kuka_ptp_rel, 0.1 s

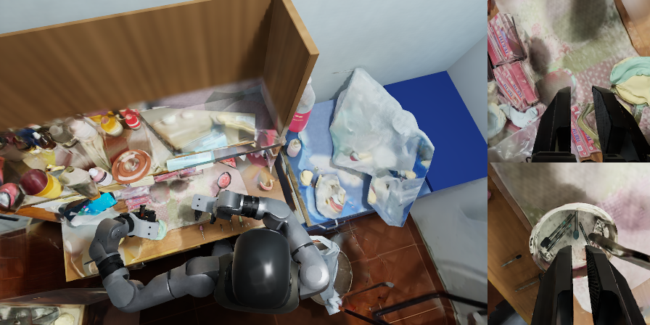R joints -90 15 59 30 78 86 -24, 201 143 66, 18 21 -96, 98 -12 16, 9. L joints 44 73 46 16 -13 -54 -71, 143 336 120, 38 -36 -85, -90 9 -43, 15. Camera 45 49 1081, 30 1 -95, 9 -100 1

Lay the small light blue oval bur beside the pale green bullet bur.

R: PTP_REL {A1 -0.03, A2 0.17, A3 0.79, A4 0.71, A5 -0.62, A6 -0.83, A7 1.18}
R: GRIP(8.0)
L: GRIP(15.8)
